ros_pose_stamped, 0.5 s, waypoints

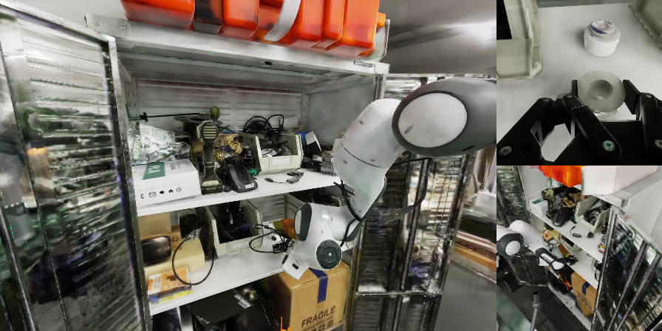R 742 -16 53, 83 -24 -50, -26 -96 2, 53. Camera 162 450 545, 86 -46 -21, -47 -88 0
pose: {position: {x: 0.7421, y: -0.0162, z: 0.0529}, orientation: {x: 0.860, y: -0.110, z: 0.493, w: 0.076}}
gripper: {position: 0.0528}

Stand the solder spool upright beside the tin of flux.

pose: {position: {x: 0.7747, y: -0.0618, z: 0.0521}, orientation: {x: 0.854, y: -0.148, z: 0.491, w: 0.086}}
gripper: {position: 0.0132}
